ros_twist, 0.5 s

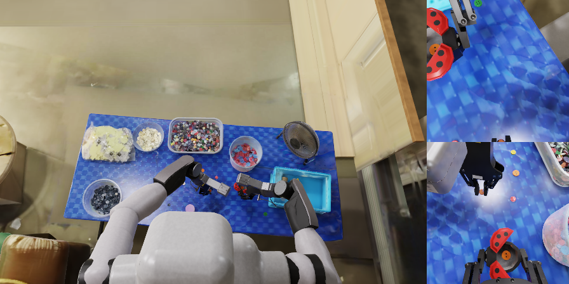R 309 -173 114, 19 53 -83, 94 -34 0, 52. L 317 -25 40, -18 -30 -94, -86 51 0, 12. Camera 58 -22 1419, 34 -2 -94, -2 -100 1

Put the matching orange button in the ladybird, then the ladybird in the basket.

right_twist: {linear: {x: 0.000, y: 0.000, z: 0.000}, angular: {x: 0.00, y: 0.00, z: 0.00}}
right_gripper: {position: 0.011}
left_twist: {linear: {x: 0.068, y: -0.105, z: 0.166}, angular: {x: -0.89, y: -0.11, z: 0.11}}
left_gripper: {position: 0.009}
